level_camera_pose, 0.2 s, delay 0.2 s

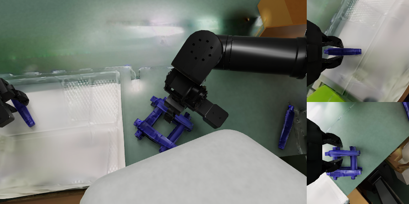R 75 779 211, 0 100 0, -63 0 -78, 48. L -483 832 244, -1 100 -1, -81 -1 -58, 33. Camera 869, 0 95 30, 100 0 0
R519695303500600500437500422048 L379708311499600499419499442033

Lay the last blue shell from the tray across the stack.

R532693302500600500425500434058 L396703310500600500410500457000
